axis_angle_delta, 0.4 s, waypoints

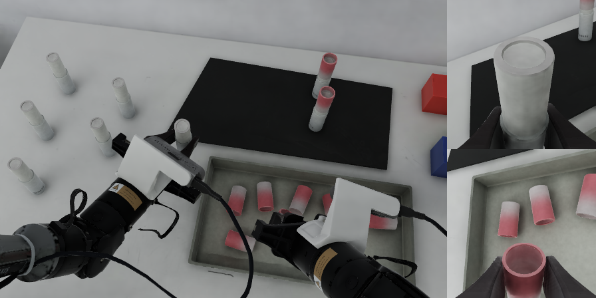R 288 -62 119, 56 38 -74, 3 -90 -43, 23. L 402 103 100, 89 -35 -28, -40 -91 -14, 23. Camera 91 -12 681, 47 8 -88, 17 -99 0

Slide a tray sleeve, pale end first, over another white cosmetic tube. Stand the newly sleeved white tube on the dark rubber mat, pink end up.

right position: 1.4 2.8 4.9; rotation: -0.23 -0.66 0.71 49.2; gripper: 1.3
left position: -0.7 -4.2 -0.9; rotation: 0.06 -0.11 -0.99 18.6; gripper: 1.1
